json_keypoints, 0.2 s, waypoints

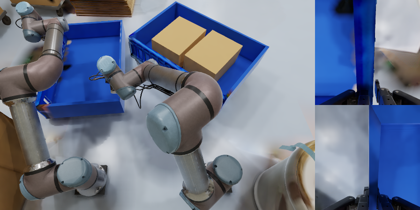R 496 180 136, 38 2 -93, -5 100 0, 13. L 857 650 130, 30 2 -95, -6 100 0, 14. Camera -150 -43 1012, 49 1 -87, -1 -100 -2
{"right": {"points": [450.4, 178.4, 246.8, 496.5, 163.8, 135.7, 494.8, 197.2, 135.6]}, "left": {"points": [821.4, 647.8, 244.8, 856.5, 666.5, 130.3, 858.5, 632.9, 130.4]}}

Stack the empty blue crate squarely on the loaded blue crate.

{"right": {"points": [450.4, 178.5, 258.8, 496.8, 171.1, 147.9, 495.8, 191.1, 147.9]}, "left": {"points": [821.7, 648.7, 259.4, 858.2, 661.0, 145.4, 859.4, 641.0, 145.3]}}
